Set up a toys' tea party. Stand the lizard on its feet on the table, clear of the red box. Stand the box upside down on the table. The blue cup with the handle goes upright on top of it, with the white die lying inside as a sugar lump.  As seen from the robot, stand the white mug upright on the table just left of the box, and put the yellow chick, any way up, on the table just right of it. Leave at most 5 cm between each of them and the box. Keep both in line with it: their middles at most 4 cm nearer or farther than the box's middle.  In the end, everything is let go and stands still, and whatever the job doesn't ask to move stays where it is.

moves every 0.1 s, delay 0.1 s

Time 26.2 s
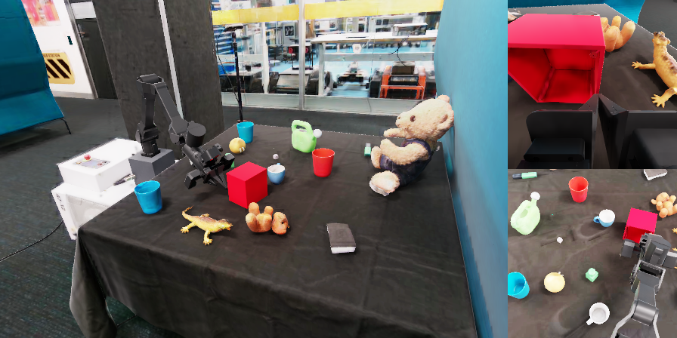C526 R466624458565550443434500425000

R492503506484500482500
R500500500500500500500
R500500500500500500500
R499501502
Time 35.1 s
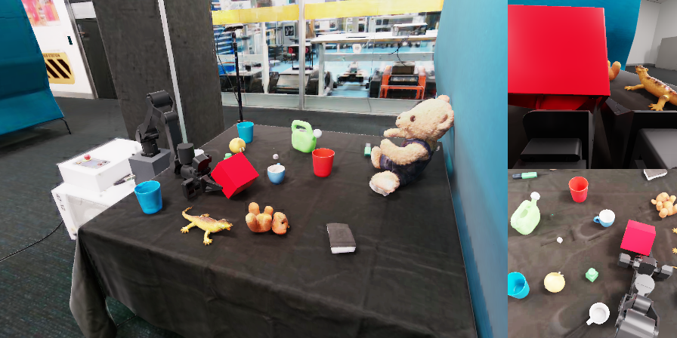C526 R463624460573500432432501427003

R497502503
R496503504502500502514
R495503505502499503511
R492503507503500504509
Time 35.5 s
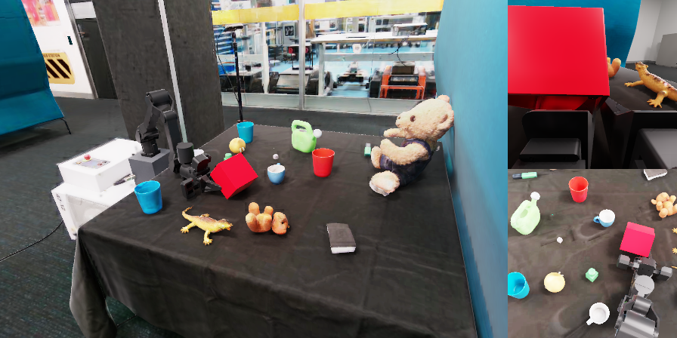C526 R462625461573503432432502427010

R491505510505500505500
R489507511506500506500
R488507512506500507500
R487507512506500507500
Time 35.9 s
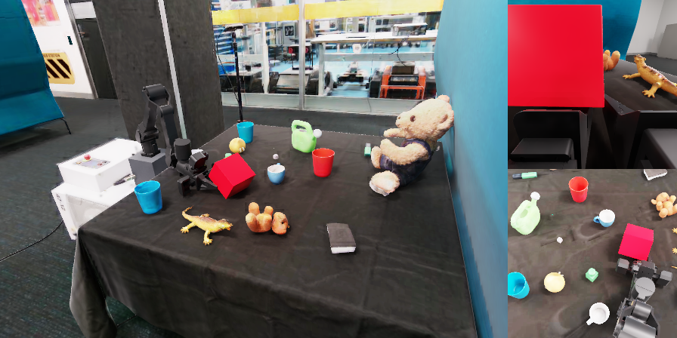C526 R458626465573513433432502427011

R486508513507500507500
R486508513507499507500
R486508514507499508500
R486507513506500508500
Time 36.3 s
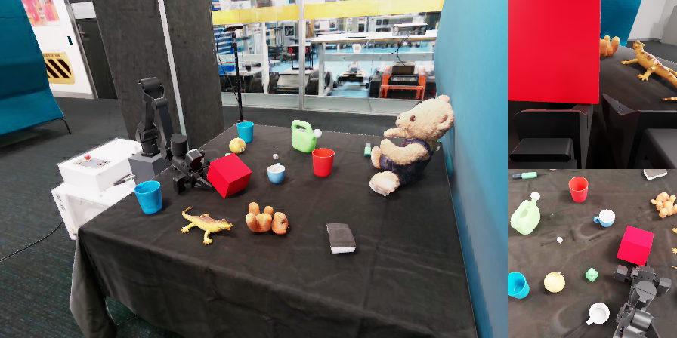C526 R453629470571526435432502427011

R486507513506500507500
R486506514506500507500
R486504514506500507500
R488502512505500506500
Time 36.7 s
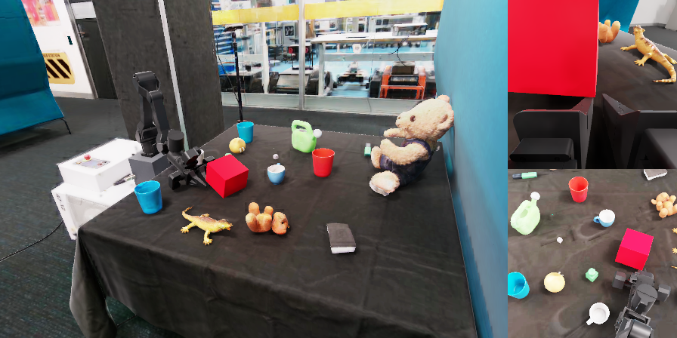C526 R447630475568538437432501427011

R490500510504500504500
R494501506502500502500
R498501502
hold
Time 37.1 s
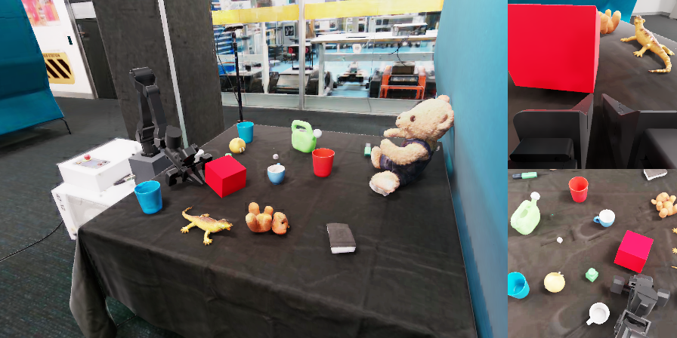C526 R444630478566544439432501427011

hold
hold
R499503501502500502500
R498504502503500503500
R496503504503500504500
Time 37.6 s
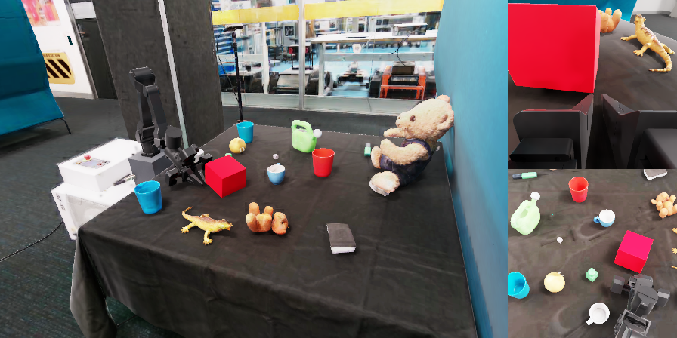C526 R444631479566545440432502427011

R494502505503500504500
R492501507505500505500
R490502509505500505500
R491500508504500505500
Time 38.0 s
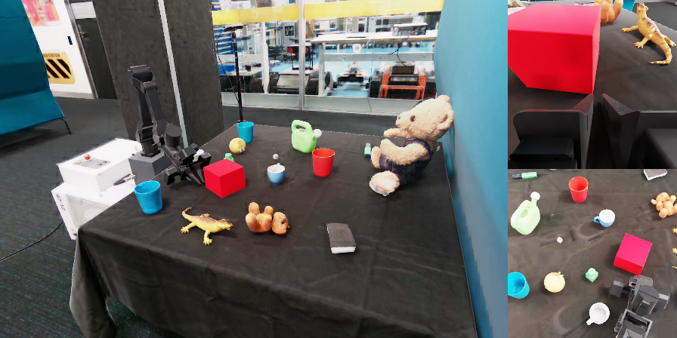C526 R441632481563552442432501427011

R492497507504500504500
R494496505503500503500
R496496503502500502500
R498498502
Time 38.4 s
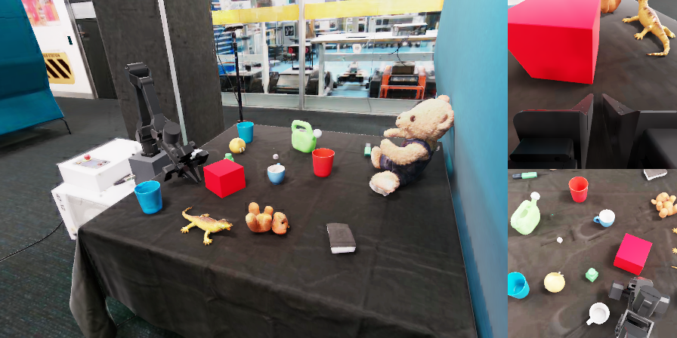C526 R438631483560558445432501427011

hold
hold
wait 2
R500495500501500501500
R500491500502500502500
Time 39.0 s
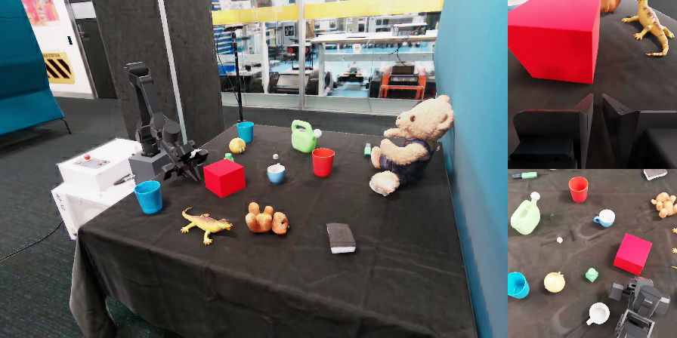C526 R438630484559559446432501427011

R502484506506500505512
R503479512511500508512
R505480528516501510533
R505486541520502511526
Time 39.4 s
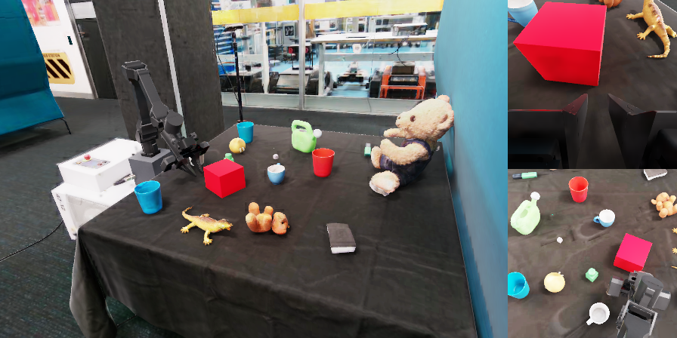C526 R439624487554570453432504427030

R500490552521503513540
R495490556520503515524
R488490557517504516524
R482489555515504516507
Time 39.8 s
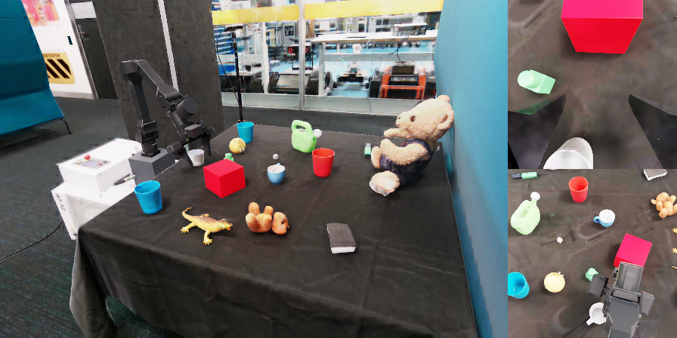C526 R438619508537589473428509431080

R477495548512503516505
R476499542509503516500
R482503529505502512500
R488503518503501507500
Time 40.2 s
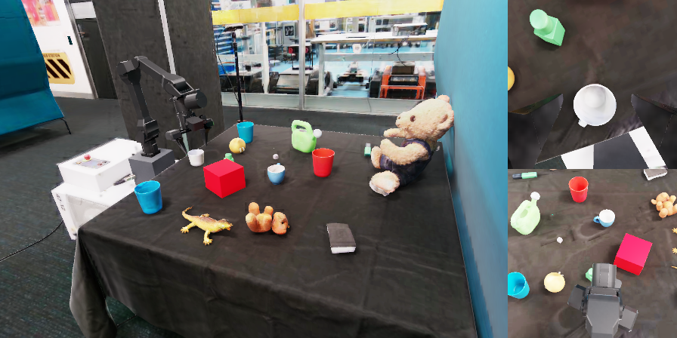C526 R430617526515598486423503436086

R494503507501501503500
R498501503
hold
hold
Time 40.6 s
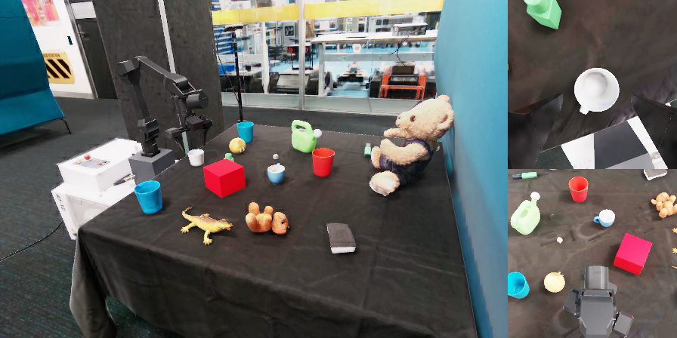C526 R428617529511599487423500436086

hold
R501505498
R502511498
R503517497
R503522497
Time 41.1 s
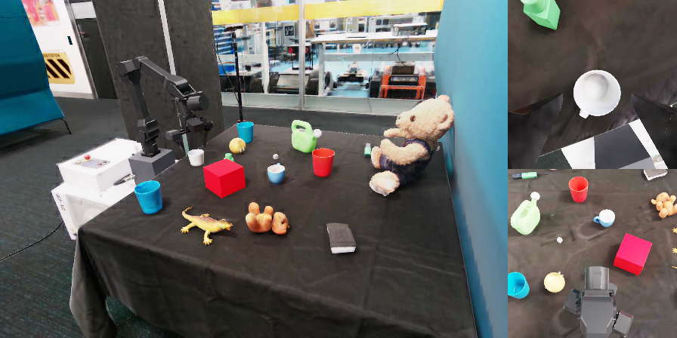C526 R428620529511599487423501437086

R502517498
R501511499
R501504500500500500460
R500502500500500500460
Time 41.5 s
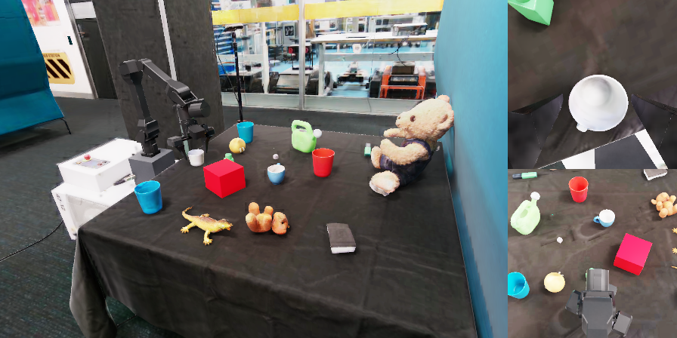C526 R429626528511598487423500437078

R500501500500500500460
R500500500500500500460
R500500500500500500460
R500500500500500500460
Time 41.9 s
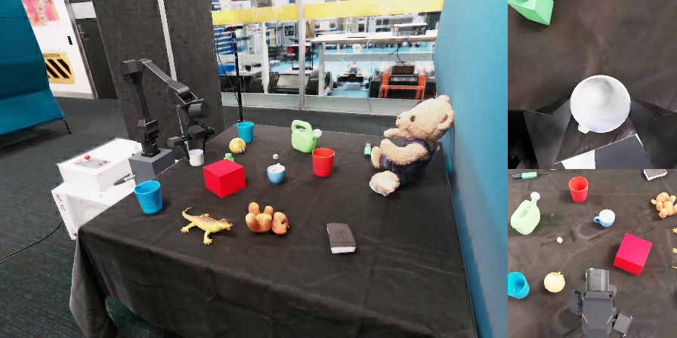C526 R429626528511598487423501437057

R500494501
R500489500
R499478500
R499470500
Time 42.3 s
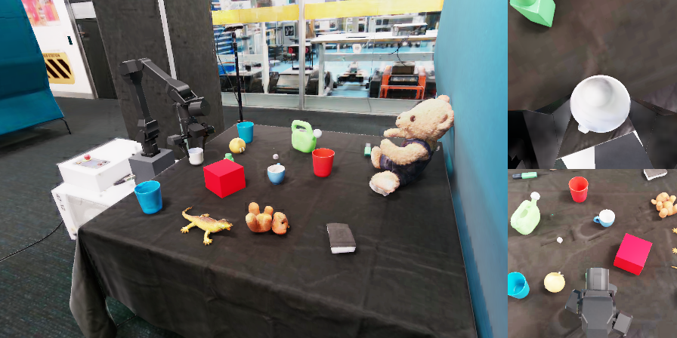C526 R429623528511599487423500437057

R500473500
R500481500
R500491500
R500496500
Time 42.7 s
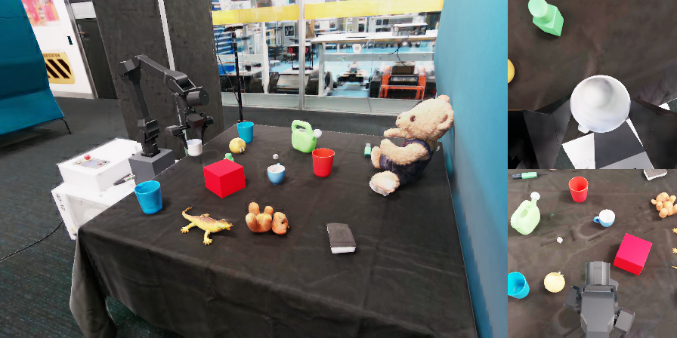C526 R429614528511599487423500437057

hold
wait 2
R505496496500502500490
R510491493500504500490
R523483486500508499490
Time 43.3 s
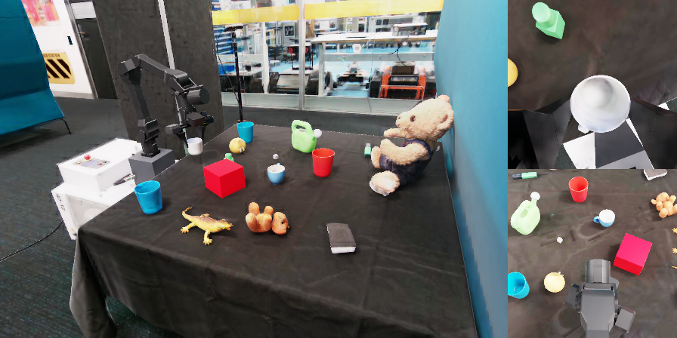C526 R430613527511598487422500438057

R532477482501512499490
R541476476501516498490
R546478474500518498490
R550486472500519498490
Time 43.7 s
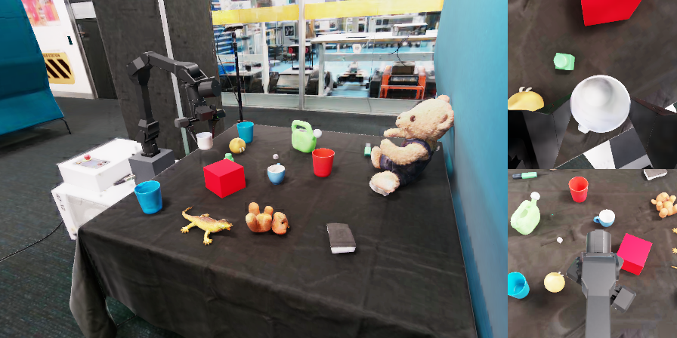C526 R444605519510598485412502453057

R551493471500520498490
R550505473500521498490
R548514474500521498490
R541526478500518498490
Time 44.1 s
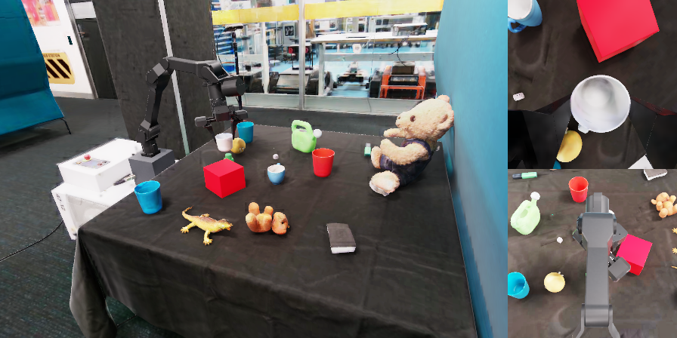C526 R465604508508598482402504479057

R534534482500516499490
R521537488501511501490
R512536493502507503490
R505528497502503504490
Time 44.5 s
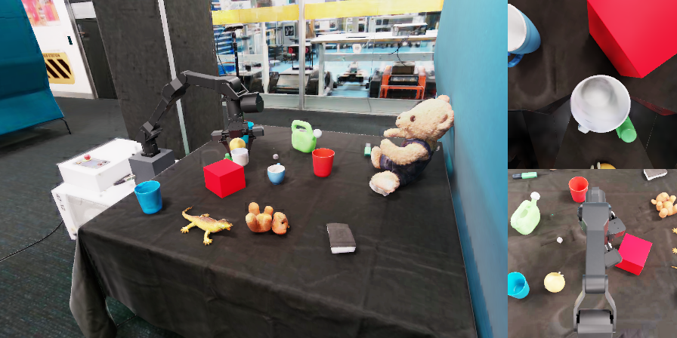C526 R476618502503598481400503499057

R502521499502501503490
R500512500
R500507500
R500503500500500500520
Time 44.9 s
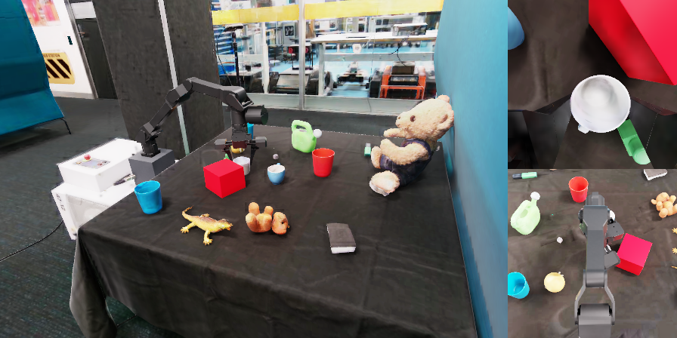C526 R477626502500599483400500500057

R500501500500500500520
R499501500501500500519
hold
hold
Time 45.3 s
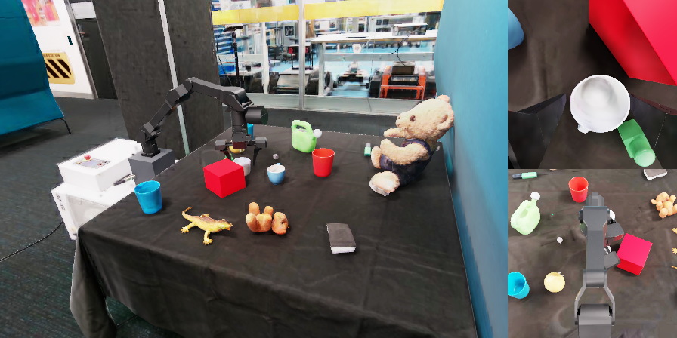C526 R477626502500599483400500500077

hold
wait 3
R501494501499500499500
R500488502499500498500
R501478508498501497500
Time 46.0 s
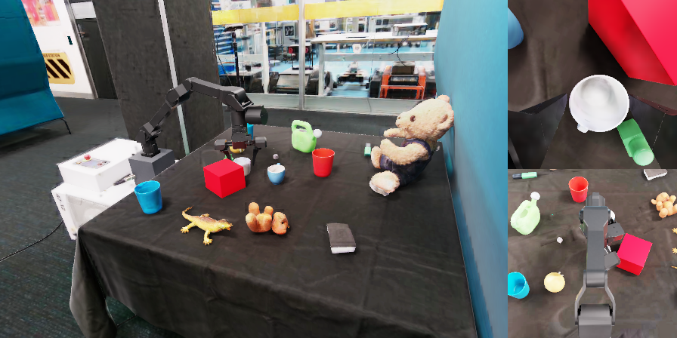C526 R477625502501599483400501500076

R501470515497501497500
R502472532497502498509
R502477544498503499509
R499488556498504502506
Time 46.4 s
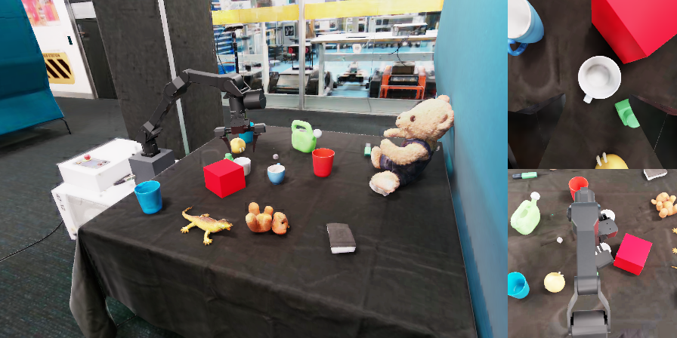C526 R478614510503598479400504502083

R497495562497505503500
R492500564496506503500
R489501564495505503500
R486503556495505502500
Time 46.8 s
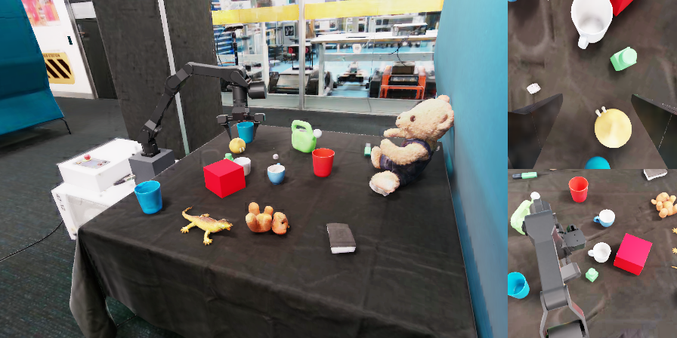C526 R476612536498597474400500508086

R484506550494504501500
R487507534496503500500
R491506521497502500500
R496502509
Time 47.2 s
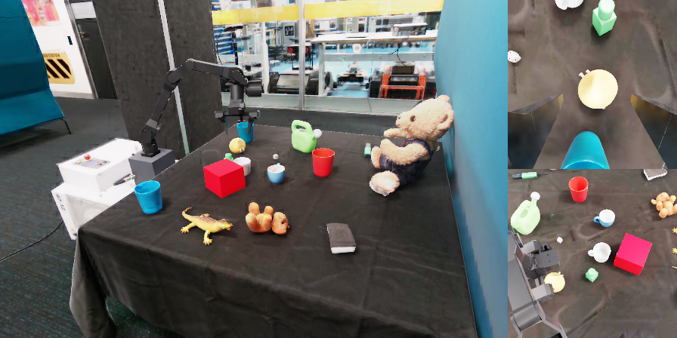C526 R470614553495595468401499513086

R499500502
hold
hold
hold
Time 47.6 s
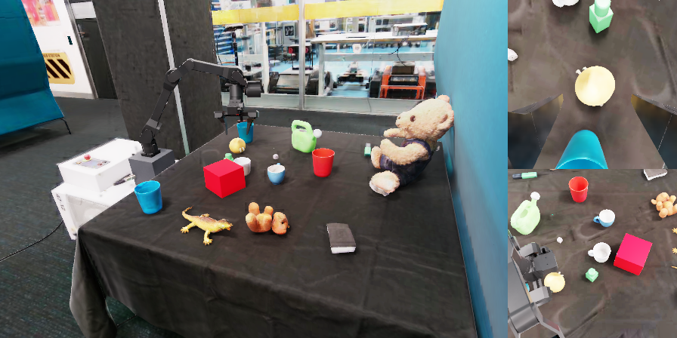C526 R469615554495594467401499514086

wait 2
R500504499
R500509497
R500519493
R500525491500499500500
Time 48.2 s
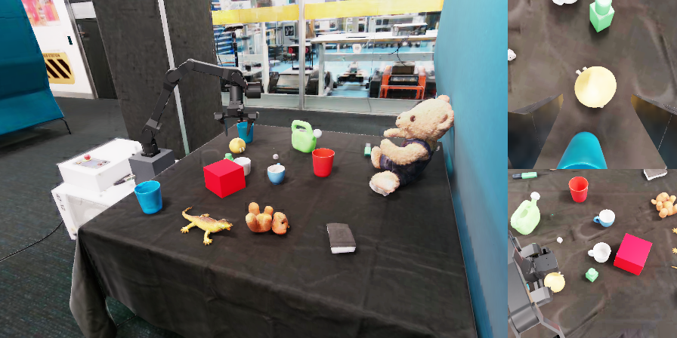C526 R469617554495594467401500513086

R500526491
R500523492
R500514495499501499500
R500508497
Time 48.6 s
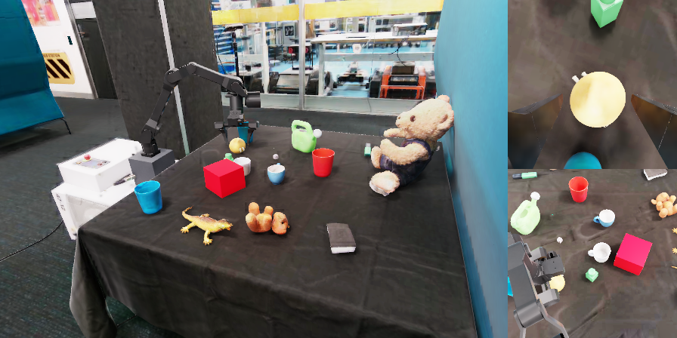C526 R469626550496594467401500513086

R500504499500500500495
R499502499500500500495
R499501500500500500492
R500501500500500500492
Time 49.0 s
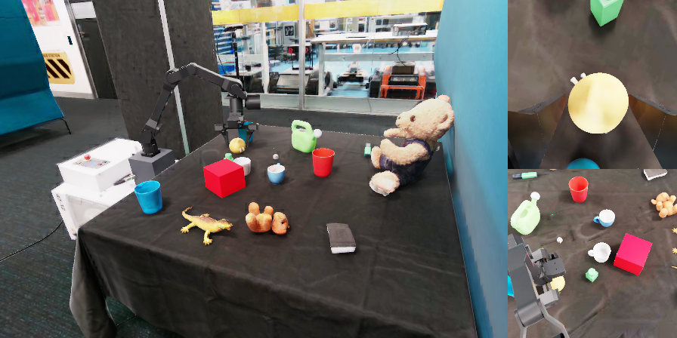C526 R469627550496594466401501513078

R500500500500500500495
R500501499500500500492
R500500500500500500492
R500500500500500501492
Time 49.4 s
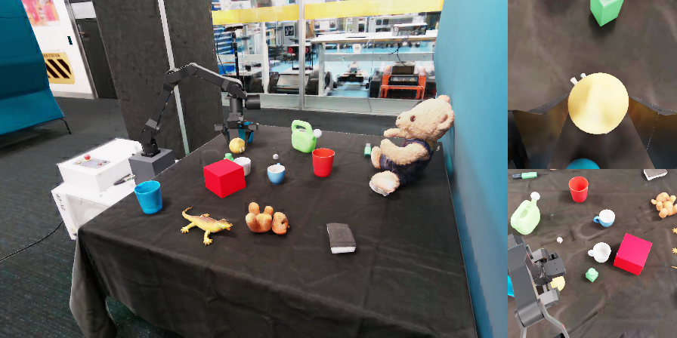C526 R469627550496594466401501513064

R500500500500500500492
R500500500500500500495
R499501500500500500492
R500500500500500500495
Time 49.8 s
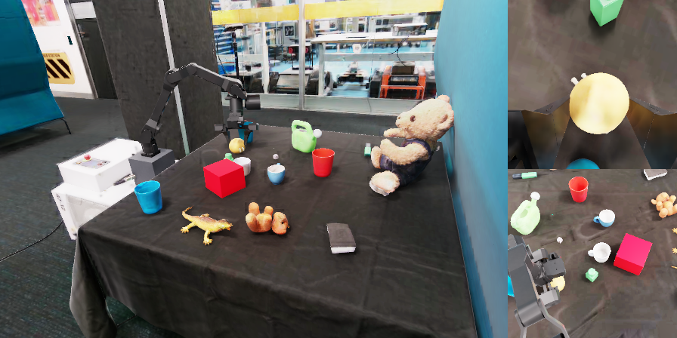C526 R469627550496594466401501513058

R500500500500500500495
R500494500500500500506
R500489500
R500478500
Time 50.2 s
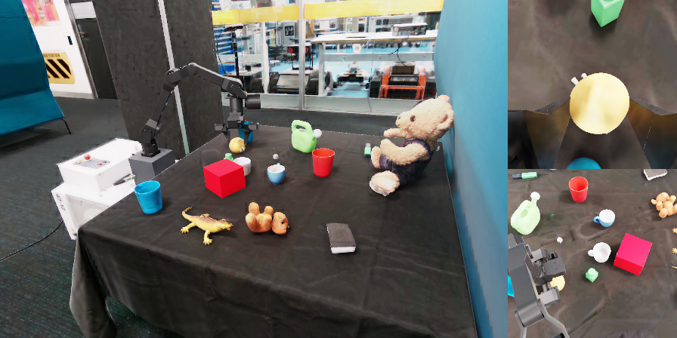C526 R469626550496594466401501513057

R499470500
R500473499
R500481499
R500491500
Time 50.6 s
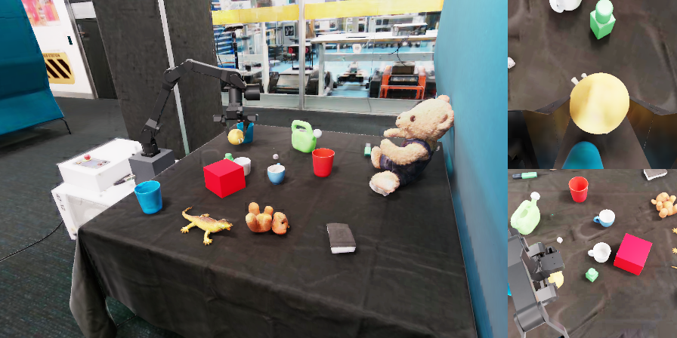C526 R469616550496594466401500513057

R499497500
hold
hold
hold
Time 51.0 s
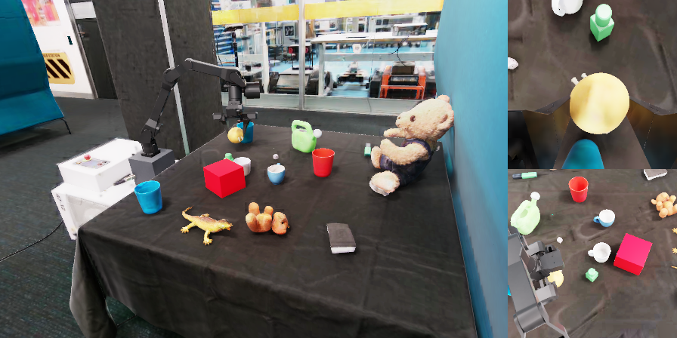C526 R469615550496594466401500513057

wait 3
R503496494501497501500
R505493486503494502500
R508485471506488503500
R509480459508482504500
R507475447508477502500
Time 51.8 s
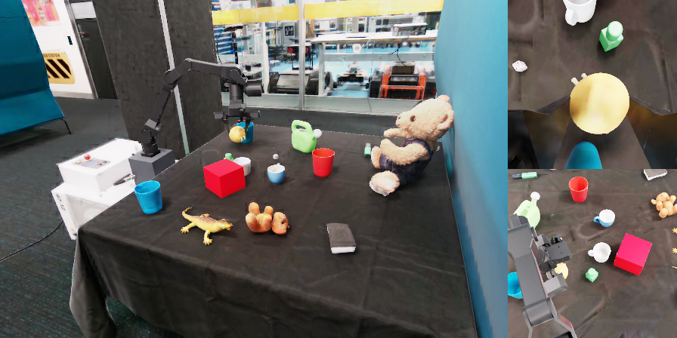C526 R472611542497596472400497501057

R504474443508475501500
R500480439506475499500
R497484439505474497500
R492493438503473496500
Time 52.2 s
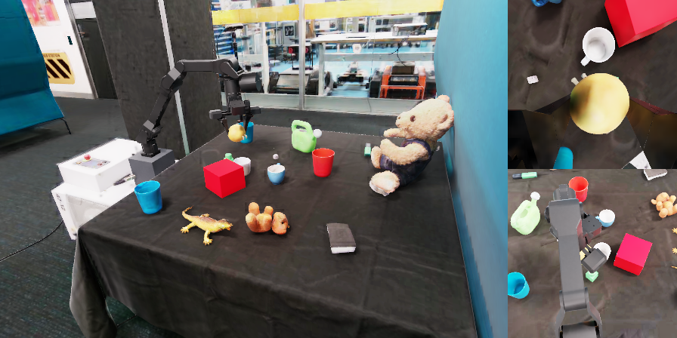C526 R473602518504599483405498468057

R490498436500473494500
R486501436497473494500
R483501437496474493500
R479500439493474493500
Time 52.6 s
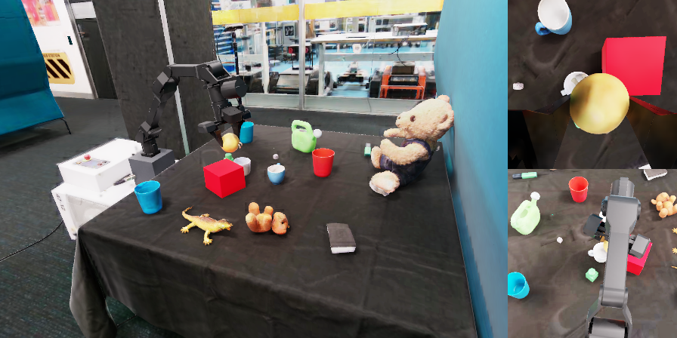C526 R468601492518598488424506435057

R476499440491475493500
R471498441489476494500
R468497442488477495500
R469503449488480497500
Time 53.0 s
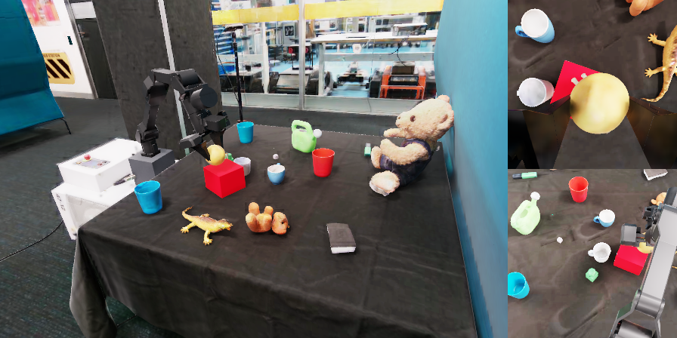C526 R457601468532594486451504413057

R471509456490482498500
R480528472497488501500
R488542483502493504500
R496548494505497504500
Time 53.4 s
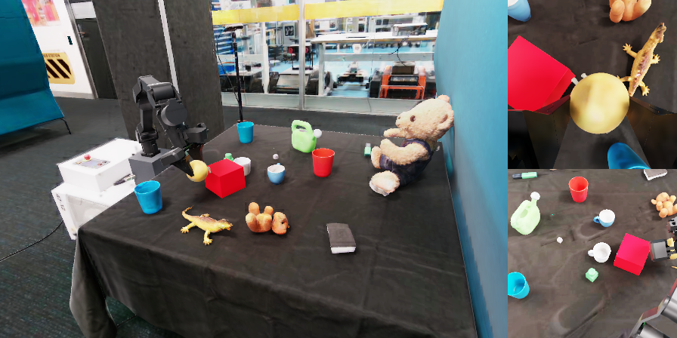C526 R447608453537592485471496404057

R500547499505499503500
R501536500503500502500
R500526499
R500515500
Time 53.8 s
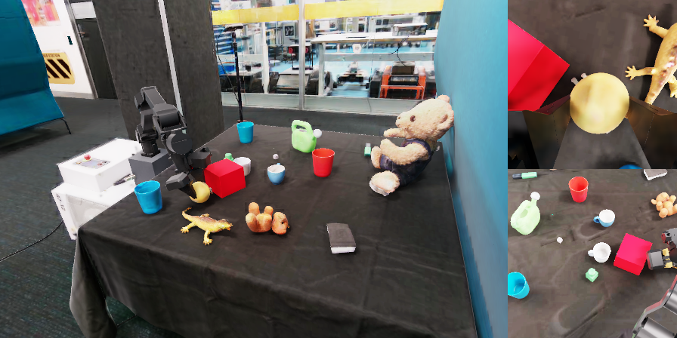C526 R446625452533594491473500404057

R500507500
R500502500500500500525
R500501500500500500525
R500501500500500500515
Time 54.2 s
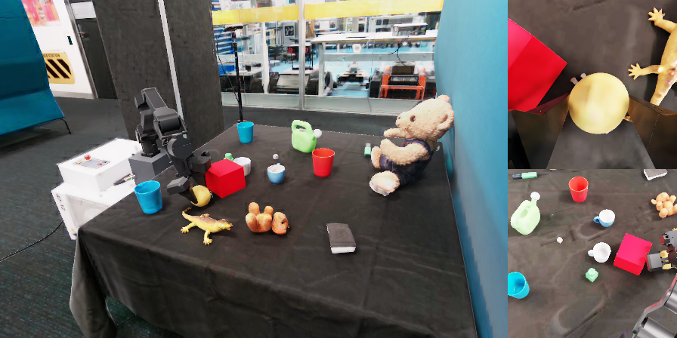C526 R446627452533594491473500404076

hold
hold
hold
hold
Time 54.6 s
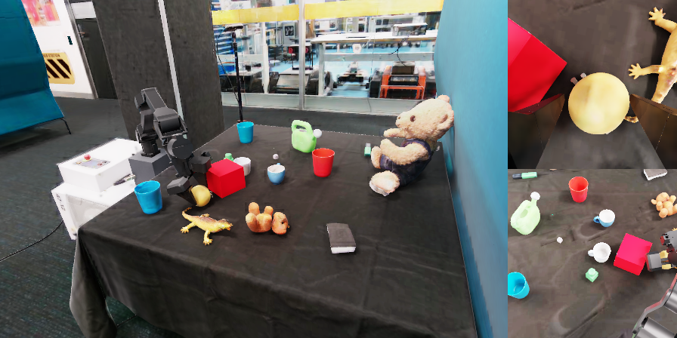C526 R446628452533594491473500404082

R498495501
R497489501
R495476502
R495465503499501500500
R506460506496505500500
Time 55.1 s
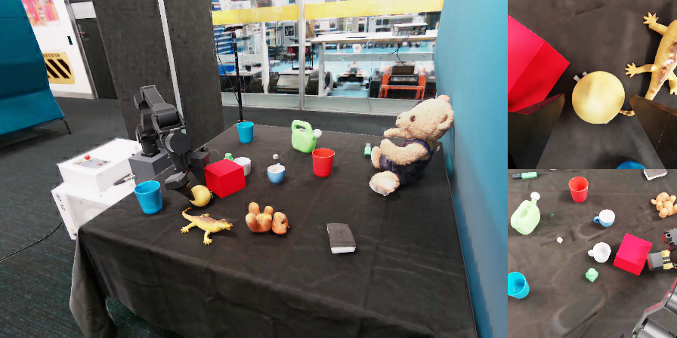C526 R445621453533594491472500404082

R517459508494508499500
R536468512492513498500
R549475514491517497500
R558486520492521495500
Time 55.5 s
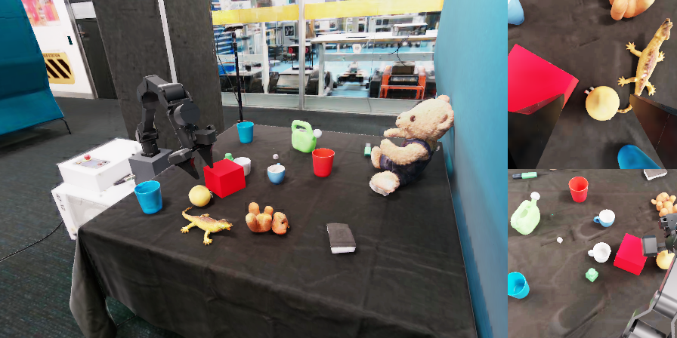C526 R454607456532592478460492409082

R560491524492521493500
R558497527493521491500
R557499530493520490500
R553508533495518488500
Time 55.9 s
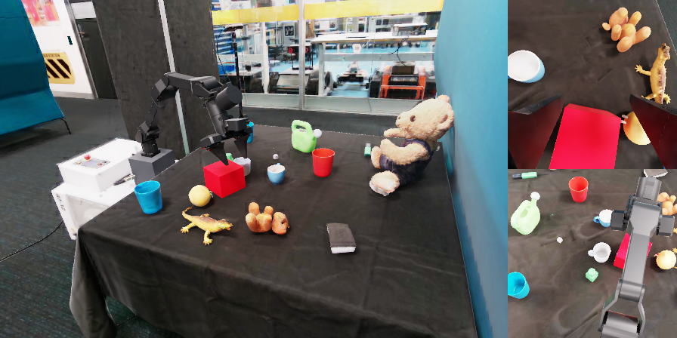C526 R478604467531586458435487425082

R551515536496517487500
R544520536497516488500
R538520535497514489500
R526515526498510491500
